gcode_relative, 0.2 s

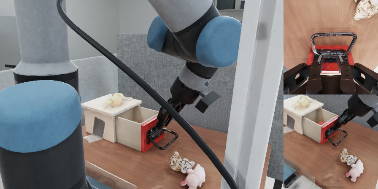R 372 -11 84, 3 49 -87, -100 5 0, 30. Camera -158 -280 354, 80 52 -30, 55 -84 0

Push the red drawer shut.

G91 G1 X0.5 Y11.4 Z0.3
